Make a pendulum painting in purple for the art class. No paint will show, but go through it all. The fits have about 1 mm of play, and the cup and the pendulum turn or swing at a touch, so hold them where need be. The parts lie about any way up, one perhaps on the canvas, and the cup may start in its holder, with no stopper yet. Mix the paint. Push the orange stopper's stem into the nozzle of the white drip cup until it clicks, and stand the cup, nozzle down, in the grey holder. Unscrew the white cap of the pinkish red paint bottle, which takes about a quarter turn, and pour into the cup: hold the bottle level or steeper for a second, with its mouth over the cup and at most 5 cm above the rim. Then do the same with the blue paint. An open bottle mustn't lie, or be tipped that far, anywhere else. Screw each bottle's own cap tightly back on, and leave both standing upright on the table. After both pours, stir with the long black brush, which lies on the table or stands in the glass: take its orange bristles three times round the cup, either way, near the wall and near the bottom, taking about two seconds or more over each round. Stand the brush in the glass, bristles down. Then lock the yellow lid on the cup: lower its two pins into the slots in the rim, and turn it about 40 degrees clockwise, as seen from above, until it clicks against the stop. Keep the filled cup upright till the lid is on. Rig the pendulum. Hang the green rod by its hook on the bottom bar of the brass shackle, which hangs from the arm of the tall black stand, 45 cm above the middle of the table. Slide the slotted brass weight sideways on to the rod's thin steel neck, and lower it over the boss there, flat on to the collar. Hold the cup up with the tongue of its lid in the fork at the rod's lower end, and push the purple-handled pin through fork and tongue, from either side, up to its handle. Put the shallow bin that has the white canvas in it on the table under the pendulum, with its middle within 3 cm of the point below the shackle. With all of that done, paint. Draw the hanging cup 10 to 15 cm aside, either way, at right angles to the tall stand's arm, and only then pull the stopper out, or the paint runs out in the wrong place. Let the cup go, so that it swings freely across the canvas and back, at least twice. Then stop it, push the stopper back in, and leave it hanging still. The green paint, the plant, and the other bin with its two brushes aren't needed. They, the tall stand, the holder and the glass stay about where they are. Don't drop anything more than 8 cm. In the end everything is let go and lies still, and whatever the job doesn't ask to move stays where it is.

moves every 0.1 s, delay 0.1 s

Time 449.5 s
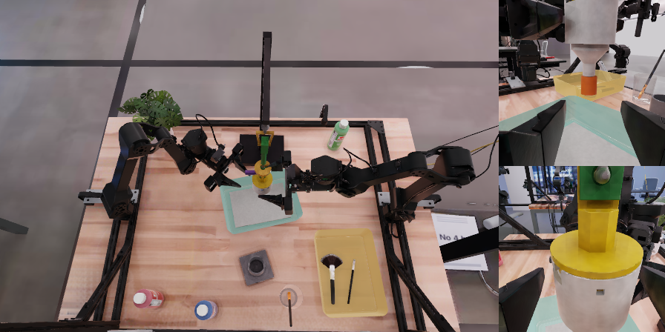C565 R504703330401516506506500600079 L492723339580495440440498420046

R515498500
R514498500
R512498500
R511497499
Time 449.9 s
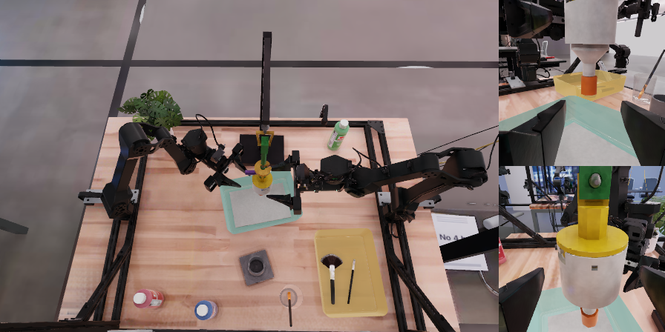C565 R509702330401516506506500600079 L492723339580495440440498420046

R510498499
R509499499
R508499500
R507498500
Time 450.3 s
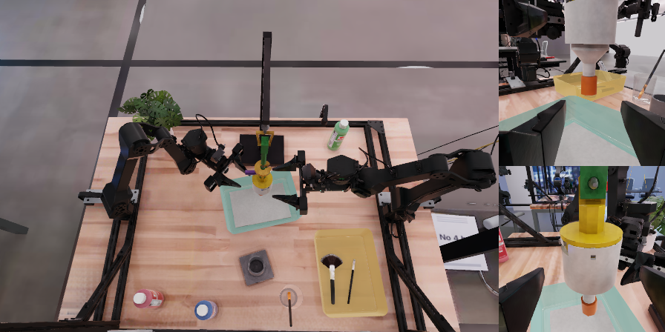C565 R513701330401515506506500600079 L492723339580495440440498420046

R507499500
R506499500
R506498500
R505499500
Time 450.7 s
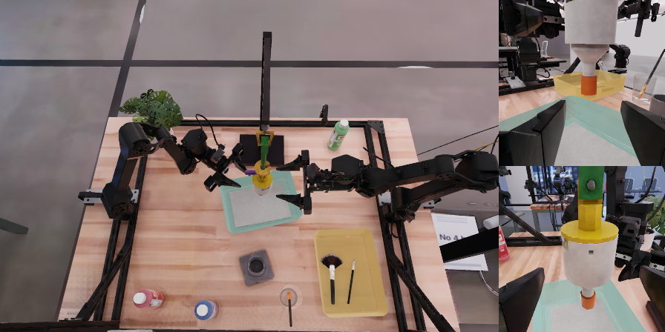C565 R515701330401515506506500600079 L492723339580495440440498420046

R504499500
R504499500
R505499500
R505499500
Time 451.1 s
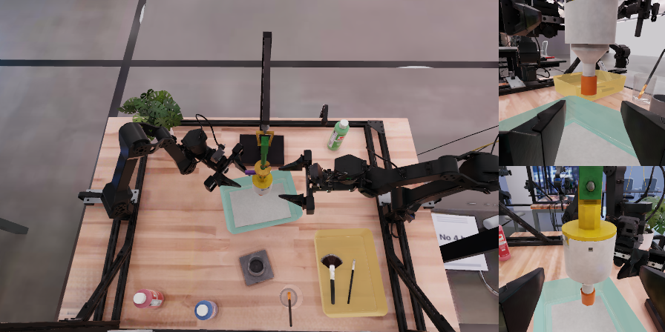C565 R517701330401515506506500600079 L492723339580495440440498420046

R504498500
R504499500
R505499499
R505499500
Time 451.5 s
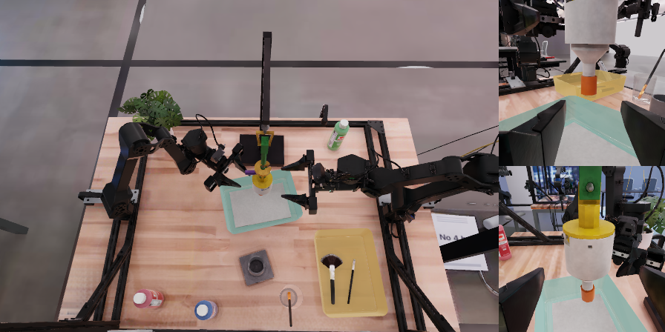C565 R519701329401515506506500600079 L492723339580495440440498420046

R504499500
R503499500
hold
hold
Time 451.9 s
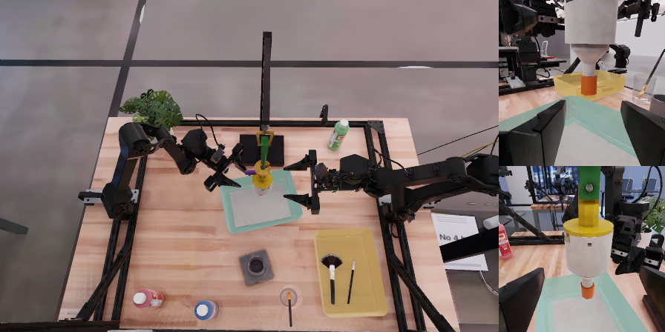C565 R520700329401515506506500600079 L492723339580495440440498420046

hold
hold
hold
hold
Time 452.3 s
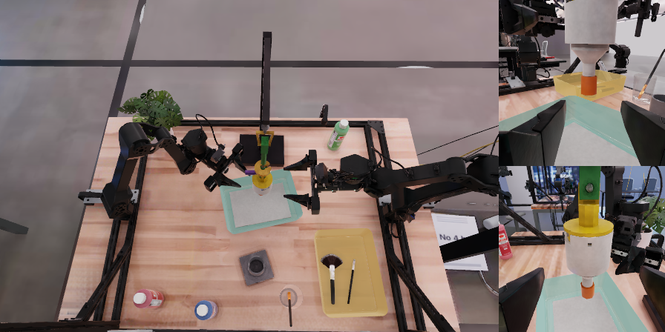C565 R520700329401515506506500600079 L492723339580495440440498420046

hold
hold
hold
hold
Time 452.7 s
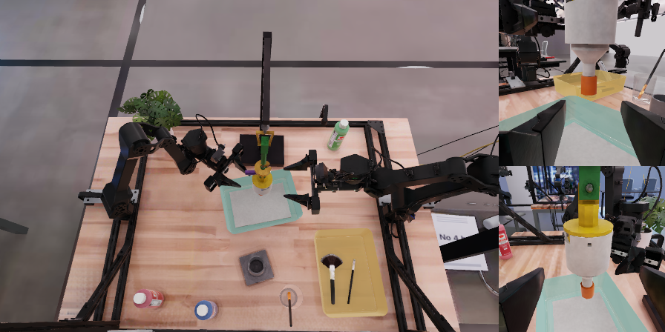C565 R520700329401515506506500600079 L492723339580495440440498420046

hold
hold
hold
hold
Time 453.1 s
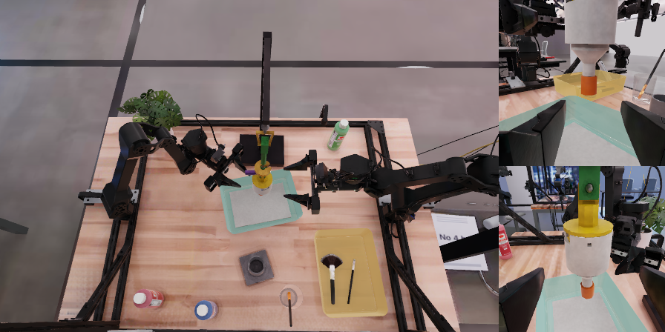C565 R520700329401515506506500600079 L492723339580495440440498420046

hold
hold
hold
hold
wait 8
done
